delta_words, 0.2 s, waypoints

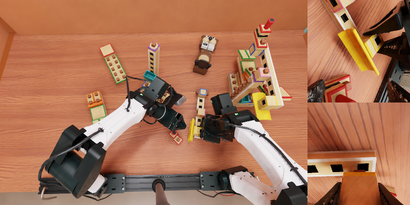R 199 740 137, -27 96 4, -19 -2 -98, 30. L 96 689 164, 70 68 -21, 49 -67 -56, 69. Camera 796, 0 94 34, 100 0 0

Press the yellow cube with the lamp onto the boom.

R left 1 down 3 near 3 tipnear 1 close 30 L right 0 open 1
